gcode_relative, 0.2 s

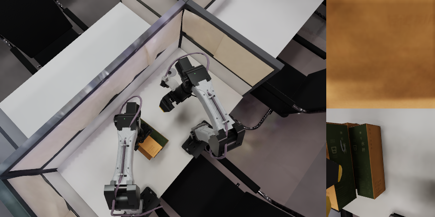R 211 -228 217, 24 48 -84, -1 -87 -50, 94. L 197 -25 136, -24 2 -97, 3 -100 -2, 66. Camera 75 -30 1009, 17 -19 -97, -74 -67 0

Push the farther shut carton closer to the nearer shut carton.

T1 G91 G1 X0.0 Y0.0 Z0.0 A0.0 B0.0 C0.0 S93.8
T2 G91 G1 X2.3 Y-1.1 Z-14.7 A-0.3 B-0.2 C0.2 S63.2
